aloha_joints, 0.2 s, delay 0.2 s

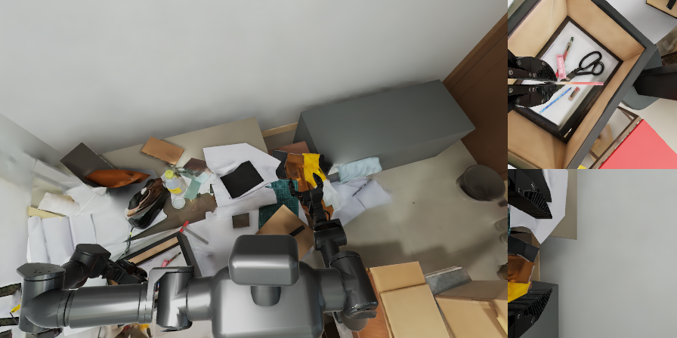R joints 18 -13 2 -108 -9 8 3, 490 -229 246, 96 15 -24, 16 -99 3, 105. L joints -4 107 -68 -97 -21 -32 -14, 82 517 180, -13 -22 -97, -85 52 -1, 3. Camera 28 21 1394, 41 -2 -91, -6 -100 -1
[-0.062, 1.876, -1.195, -1.700, -0.369, -0.555, -0.242, 0.03, 0.322, -0.229, 0.042, -1.887, -0.158, 0.132, 0.051, 1.00]

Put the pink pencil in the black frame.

[-0.029, 1.838, -1.309, -1.658, -0.339, -0.430, -0.132, 0.00, 0.322, -0.229, 0.042, -1.887, -0.158, 0.132, 0.051, 1.00]
